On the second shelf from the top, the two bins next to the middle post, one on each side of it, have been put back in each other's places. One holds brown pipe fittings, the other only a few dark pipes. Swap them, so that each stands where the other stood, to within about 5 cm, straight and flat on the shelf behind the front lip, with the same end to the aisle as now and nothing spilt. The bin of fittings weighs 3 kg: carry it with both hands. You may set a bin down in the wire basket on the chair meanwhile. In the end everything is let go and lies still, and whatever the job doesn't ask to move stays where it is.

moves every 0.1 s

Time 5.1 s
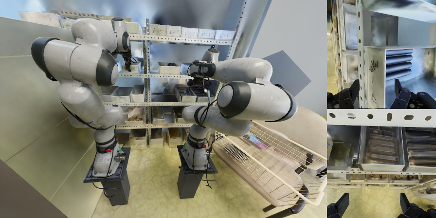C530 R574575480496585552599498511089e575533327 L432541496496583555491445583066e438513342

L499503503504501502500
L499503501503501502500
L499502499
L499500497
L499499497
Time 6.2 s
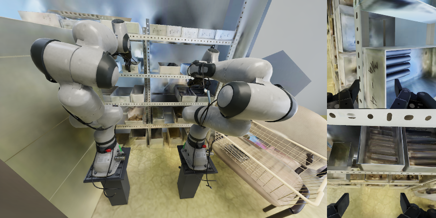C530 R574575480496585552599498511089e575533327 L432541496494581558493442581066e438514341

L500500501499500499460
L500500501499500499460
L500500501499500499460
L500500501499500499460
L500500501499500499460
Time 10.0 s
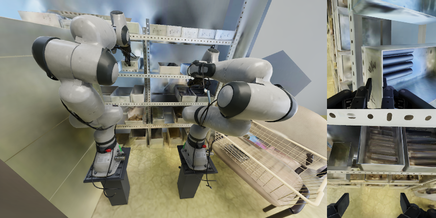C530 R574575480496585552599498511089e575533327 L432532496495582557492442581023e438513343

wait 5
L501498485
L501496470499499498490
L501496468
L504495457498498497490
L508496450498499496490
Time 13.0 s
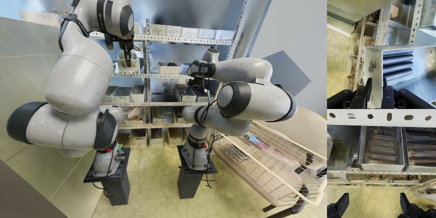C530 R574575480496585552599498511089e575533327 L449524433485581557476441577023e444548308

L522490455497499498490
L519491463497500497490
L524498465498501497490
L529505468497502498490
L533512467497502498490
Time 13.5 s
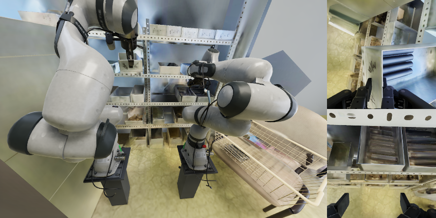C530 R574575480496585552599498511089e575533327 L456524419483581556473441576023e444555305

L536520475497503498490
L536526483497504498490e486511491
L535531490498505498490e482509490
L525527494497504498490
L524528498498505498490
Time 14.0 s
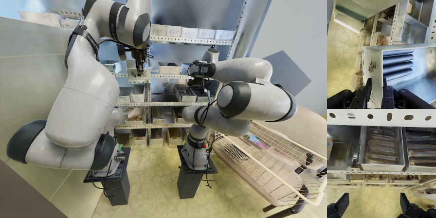C530 R574575480496585552599498511089e575533327 L469534414483582555474442578023e442561302

L525528502499506498490
L529531504499506498490e476502492
L523525503500505498490e474497493
L524526502500505498490
L526528500499506497490
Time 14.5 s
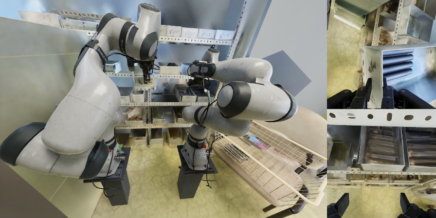C530 R574575480496585552599498511089e575533327 L478545415485582556476442578023e438564300

L529531500499507497490e474495495
L523525501499505498490e475491496
L523526501499505499490
L525528500498505499490
L530532500498506498490
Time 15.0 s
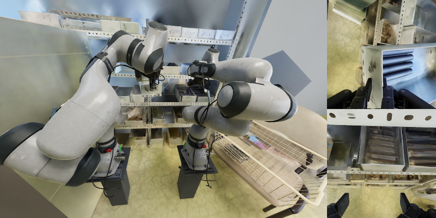C530 R574575480496585552599498511089e575533327 L486556416487581557479442578023e433565298

L525525500498505498490e479482501
L525526500498505499490e479480502
L526527499497505499490
L530532498496506499490
L525526498496505499490
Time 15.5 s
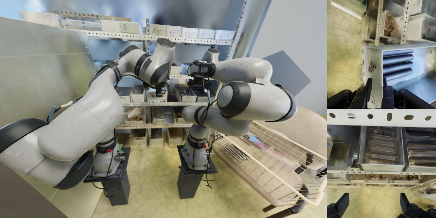C530 R574575480496585552599498511089e575533327 L497568417490581558482442579023e430564298

L525527499497505499490e489481504
L526528500498505499490e490481504
L529532499498505499490
L524526496497505499490
L522527501497504499490
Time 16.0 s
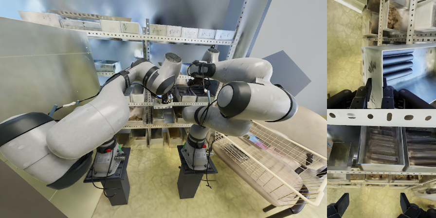C530 R574575480496585552599498511089e575533327 L507580419492581558485441580023e431561299

L522527507497504499490
L523530512497504499490
L518523511497503499490
L511517522498503500490
L505511531498502500490
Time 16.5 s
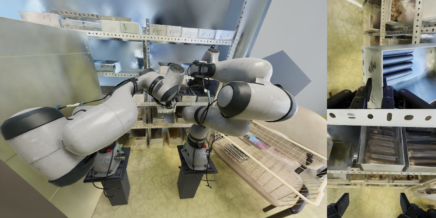C530 R574575480496585552599498511089e575533327 L514591424494581558486442580023e435558301

L502509540498503500490
L501506532498503500490
L499505535497504500490
L499504536497505500490
L499504540498505500490
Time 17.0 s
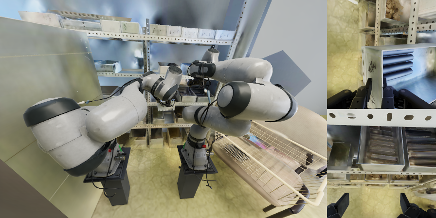C530 R574575480496585552599498511089e575533327 L513594438494581558486442580023e444554305

L499503532498505500490
L499504534498504501490
L500504536498504500490
L501504540498505500490
L502502533498505500490
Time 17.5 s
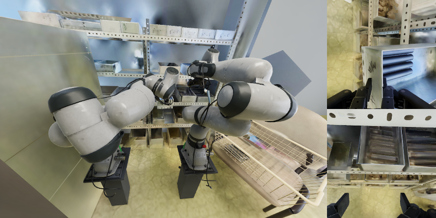C530 R574575480496585552599498511089e575533327 L511598453494581558487442580023e452549312

L503501535497505500490
L505501537497505499490
L507501542498505499490
L508499534498504498490
L507500536498504498490
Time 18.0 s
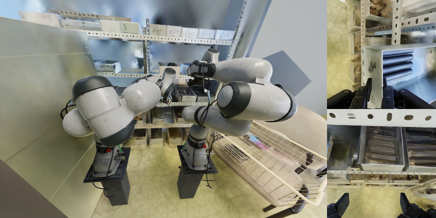C530 R574575480496585552599498511089e575533327 L509601467493582557488442581023e461543322

L508500537498505498490
L508500542498505498490
L509498534498505498490
L509498537498505498490
L509498540499505498490
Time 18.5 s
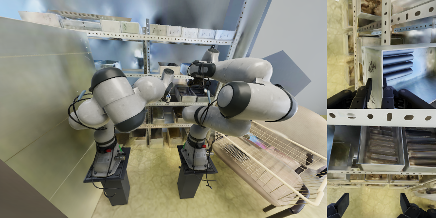C530 R574575480496585552599498511089e575533327 L508604481493582557490443581023e468539333

L510498544499505497490
L510496536499504497490e509483537
L510496538499504497490
L510496537499505497490
L511495537499505497490
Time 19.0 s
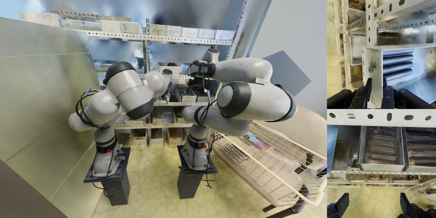C530 R574575480496585552599498511089e575533327 L507607494494582557490442581023e474536345

L510497532498505497490
L509503522496504498490
L509509513495504498490
L509514506494504498490
L509510503495504497490
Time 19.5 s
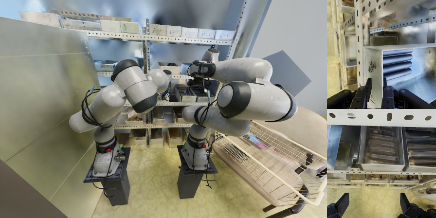C530 R574575480496585552599498511089e575533327 L507611502494583556491444582023e477534355

L511501503496504496490
L513494503497504496490
L513497502497504496490
L513500501496504496490
L512502500496504497490
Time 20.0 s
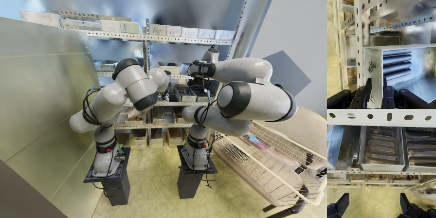C530 R574575480496585552599498511089e575533327 L507613504494584554491446584024e477534358

L512502499496504497490
L511502497496503497490
L510502496496503497490
L510502495496503497490
L510502495496503497490
L510502495496503497490
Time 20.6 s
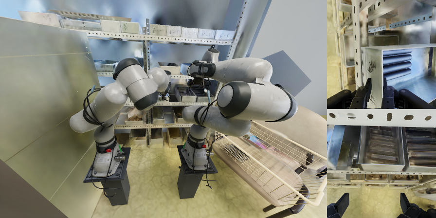C530 R574575480496585552599498511089e575533327 L507613505495584554491446584024e477533359

L510502495496503497490
L509502494496502497490
L507502494497501497490
L505502495497500498490
L503502496
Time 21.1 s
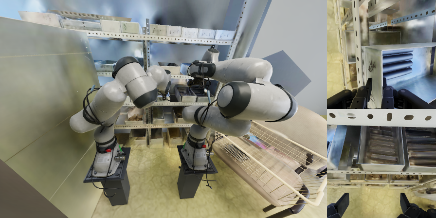C530 R574575480496585552599498511089e575533327 L509613504499586552492448585022e476532360

L501503496
L499503497
L498503498
L498503498
L498503498
L498503498
L498503498
L498503498
L498503498
L498503498
R500500500500500500460 L498503498500500501534
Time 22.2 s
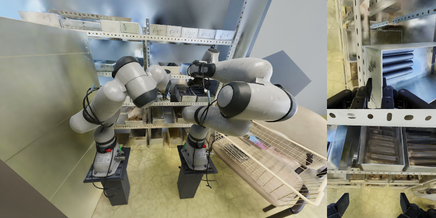C530 R574575480496585552599498511088e575533327 L510613504499586551492449586022e476531360

R500500500500500500460 L498503498500500501534
R500500500500500500460 L498503498500500501534
R500500500500500500460 L497499501501500500525
R500500500500500500460 L496496503502499500517
R500500500500500500464 L496496503502499500508
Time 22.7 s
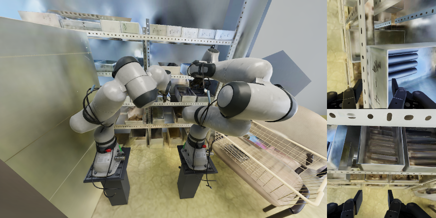C530 R574575480496585552599498511049e575533327 L510615502499587549492451587056e476532360

R500500500500500500474 L496495503
R500500500500500500483 L497495503
R500500500500500500492 L498495503
L499497502
L500498501
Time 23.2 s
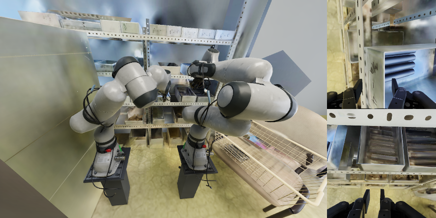C530 R574575480496585552599498511023e575533327 L509614503499586550491450586056e476532360

hold
hold
hold
hold
hold
R500492500500495497500 L499491495
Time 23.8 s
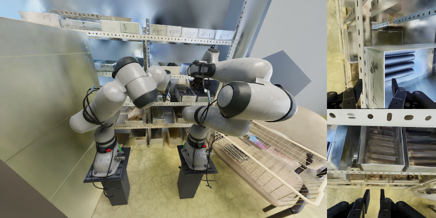C530 R574575480496585552599498511023e576533327 L510614503499586551491449586056e476532359

R500484500500490494500 L500482490
R500473500501484491500 L500472482
R500466499500480488500 L500466476499501502500
R500464498500477486500 L498467473499503505500
R500465498499476486500 L496470473499504508500
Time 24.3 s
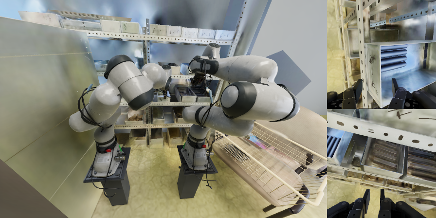C530 R574567481496584553595487527023e578533327 L511603499501585553492447584056e472530353

R500469498499475485500 L493475475500506510500
R500472498499475485500 L491479477500507513500
R500475499499475485500 L489481479501509515500
R499476500499476485500 L489483480501510517500
R499477500499476485500 L488483481501511517500
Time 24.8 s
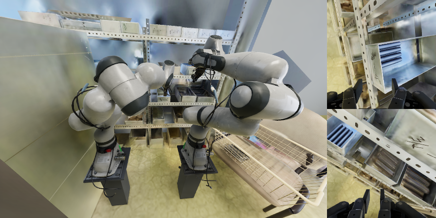C530 R573556480495584554578469555023e586533329 L511592490496582557507443582056e468531343

R499477500498476484500 L487484482501512518500
R499477500498476484500 L487484482501513518500
R500476501499475484500 L486484482501513519500
R500476502499475484500 L487484482501512519500
R500476501499476484500 L487484481501512519500
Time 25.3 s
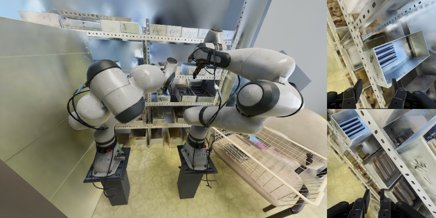C530 R571548480495584553551456574023e593532332 L510584484491578562528442576056e465534335

R500477501499476484500 L487484482501512519500
R499477501499476484500 L486484482501512519500
R499477502499476484500 L485484483501512519500
R499478502499476484500 L485484484501512519500
R498478503499476484500 L485484485501511518500
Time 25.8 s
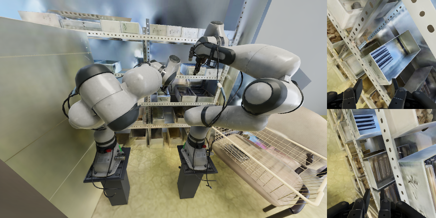C530 R570542480496585553522449583023e598531336 L510577478488573568547444568056e461536328

R498479503499476484500 L486484485501511518500
R497479504499476484500 L486485486501511518500
R497480504499476484500 L486485487501510518500
R497480505500476484500 L486485488501510518500
R496481505500476484500 L486485489501510518500
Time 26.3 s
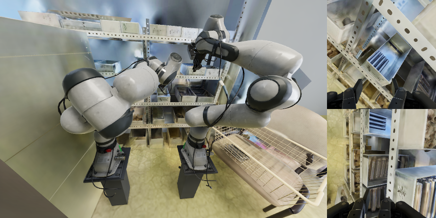C530 R567535480496584553487447584023e604530341 L509568473487567573564449558056e457538322

R496482505500477484500 L486485490500509518500
R495482505500477484500 L486485491500509518500
R494483506500477484500 L486485493500509517500
R494483506500477484500 L486485494500509517500
R493485507501477484500 L486485495500509517500
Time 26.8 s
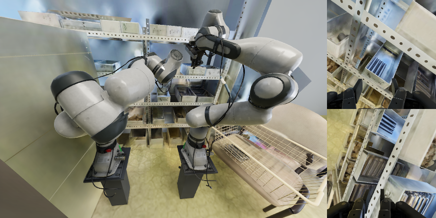C530 R564529481497584555454450574023e608528346 L508560470487561578578457546056e453540319

R492485508501477483500 L487485496500508517500
R491487508501477483500 L488485498500508516500
R491488508501477483500 L488485499500508516500
R490489509501477484500 L488484501500508515500
R490489509501477484500 L489484502500508515500
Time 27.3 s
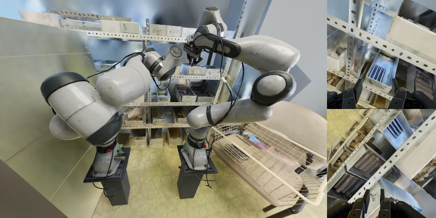C530 R559525484497582557424461552023e612527352 L506551468487556582588468535056e450540316

R489489510502477484500 L490484503500508515500
R488490511502477484500 L491483504501508515500
R487491513502477484500 L493483505501509514500
R486491515502477484500 L494482506501509514500
R484492519502477484500 L493483507501508514500
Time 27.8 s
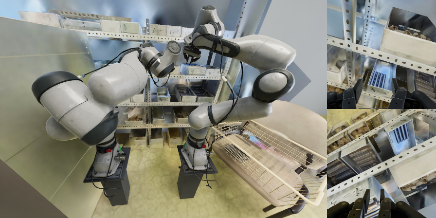C530 R554523487496581559407476527023e615526358 L504543467489551585594478526056e447539315

R482493522503477484500 L493483507501508514500
R480495528503477485500 L494485508500507513500
R479496532503479487500 L495487508500507512500
R481496531503483489500 L496490508499506511500
R483497529502487492500 L497494508498504509500
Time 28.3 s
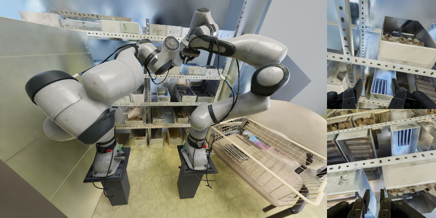C530 R549523493495580560400492503023e616523366 L503536467490547588597486518056e445538315

R486497526502491494500 L498498509498503508500
R488496523502493496500 L499500509498502507500
R491496520502494497500 L499501509497502506500
R492496518502495497500 L499502509497502506500
R493496516502496498500 L499501509497502505500
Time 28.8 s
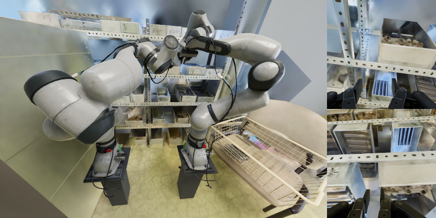C530 R545524499495580560400498494023e614520371 L502534467490546588598489516056e444538315

R492496516502496498500 L499502510497502505500
R492496516502496498500 L500502510497502505500
R493496514501497498500 L500503509497502505500
R495496512 L500503509497502505500
R496495510e501498511 L500504509497502505500
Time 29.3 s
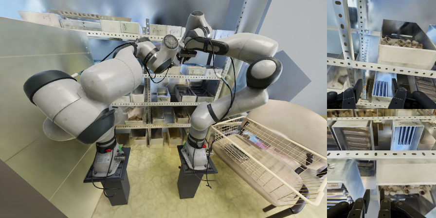C530 R543525502495580560400500492023e613519373 L502533468491546589598489516056e444538315

R497494508e502499509 L500504509497501505500
R498495507 L500505509497501505500
R498495506 L500505509497501505500
R499496505 L501505508497501504500
R499498503 L502504507497501503500
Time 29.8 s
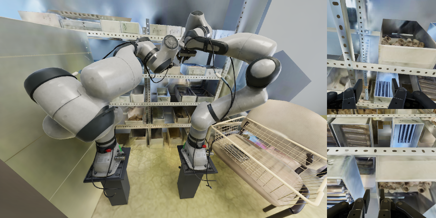C530 R543524504494579561400500491023e613519374 L502534469490546588599492515056e444537316

R500499502 L502502504
L501501502
hold
hold
L498499498
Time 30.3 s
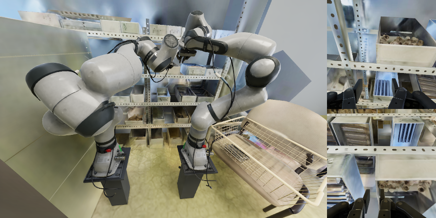C530 R542523504495579561400500491023e613518375 L503535470491548587599494514056e444534318

L498499498
L497500499
L497500499
L497500499
L498500498
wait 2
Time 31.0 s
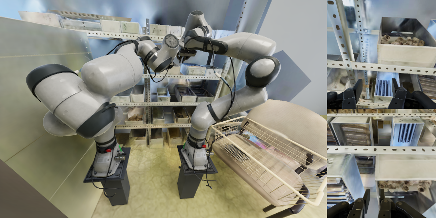C530 R542523504495579561400500491023e613518375 L502534470490548587599495515056e444535317

hold
hold
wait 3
L500500504e504500502
L499497513e515503506
L497492527499501500500e531506512
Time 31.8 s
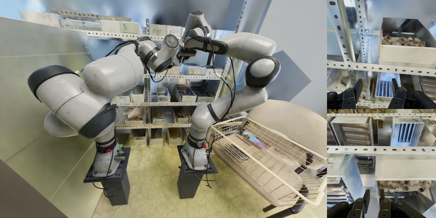C530 R542523504495579561400500491023e613518375 L501534471489548587599495515056e447536318

L496486542499502501500e548510521
L494479555501503502500e560514531
L492475563503504504500e565516539
L491475564505504505500e561517542
L491477556505504505500e551516540
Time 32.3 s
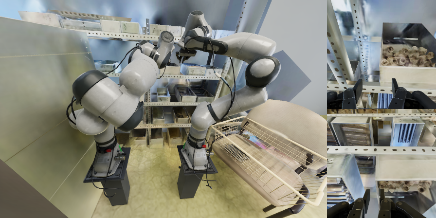C530 R543523504495579561400500491023e613518375 L497530490490550586599498513056e464539328

L495481540505504504500e536512530
L500484522505503502500e520508517
L505486508504503501500
L507488501504503500500
L507490499503503499500
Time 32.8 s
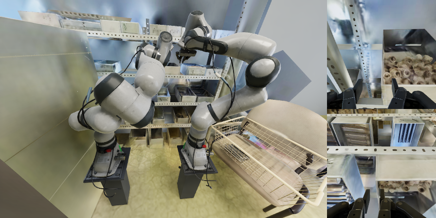C530 R543523504495579561400500491023e613518375 L495528498488547587599501513056e473542335

L505491500503503499500
L504492500502503498500
L502493500502502498500
L501496500
L499497500
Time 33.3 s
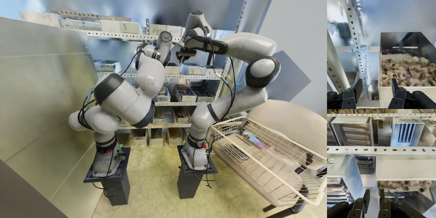C530 R543523504495579561400500491023e613519375 L496526498491545589599500511056e473542335

L499499499
L498499499
hold
hold
L500502499
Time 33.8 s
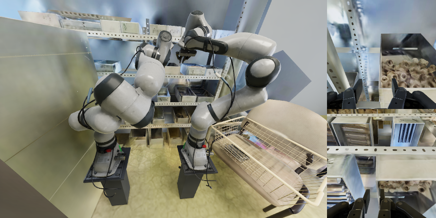C530 R543523504495579561400500491023e613519375 L496525498491545589599499511056e473542335

L500503499
L500503500
L499502500
hold
hold
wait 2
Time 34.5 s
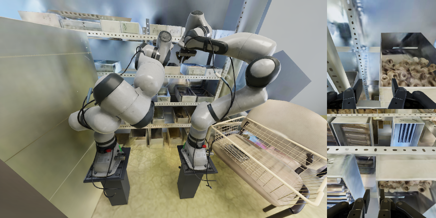C530 R543523504495579561400500491023e613519375 L496526498491545589599499511056e472542335

R499502504 L500504513500500500480
R498504508 L500507526500500500480
R497506513 L500511539500500501483
R497507518 L500514550500500501493
R496504517 L502510542
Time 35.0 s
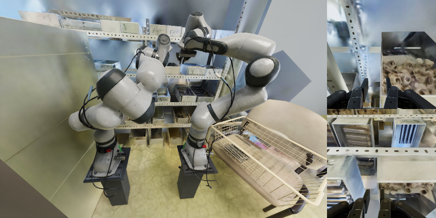C530 R544525505495580560400501491023e613518376 L494530506491546588599500511036e473539340

R494505521502499501500 L504507544
R492506523502498501500e498496514 L506506545
R492505521502498501500 L508504538
R491509523502498501500 L506505543
R490512525502498502500 L505506547
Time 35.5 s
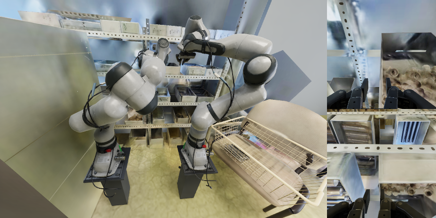C530 R544529510496580559400501491023e612517378 L493533519490546588599500511036e476536350

R490510523502499502500 L505504540
R490512522 L504505542
R490511520 L505504541
R490509517502499501500 L506503534
R490509515502499502500 L506502533
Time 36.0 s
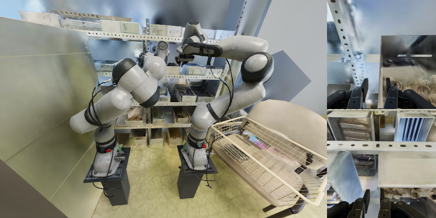C530 R544534515496580559400502491023e611516380 L492536530490546588599500511036e477533361

R490508514502499502500e503500511 L506502530
R490507513502499502500 L506502528
R490505511502499502500 L506501524
R490504510502499503500 L505501521
R490503510503500503500 L506501519
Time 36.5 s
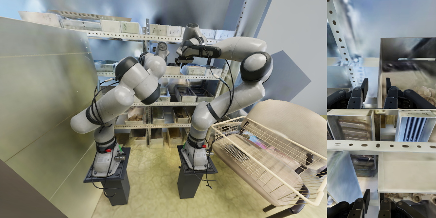C530 R544536517496581559401503490023e612516381 L492537536490546588599500511036e478532367

R491503510503500503500 L506501519
R491503509502500503500 L506502519
R491503509502500503500 L505502520
R490503509502500503500 L504502520
R490502509502500503500 L504501517
